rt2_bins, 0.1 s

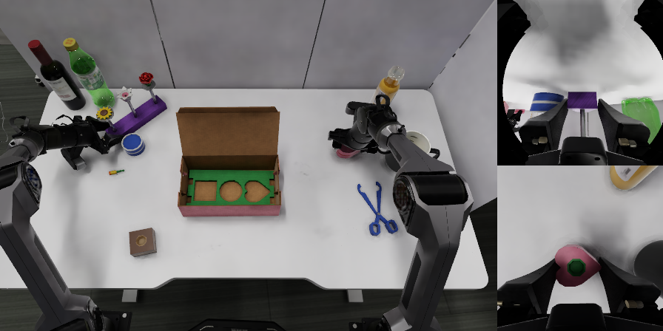R 481 -290 26, 24 -3 -97, -17 -99 -1, 65. L 513 382 24, 53 -52 -67, 71 71 1, 54. Camera -7 -13 853, 45 1 -89, 2 -100 0

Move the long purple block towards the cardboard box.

0 128 128 130 128 128 128 98 128 128 128 128 128 128 115
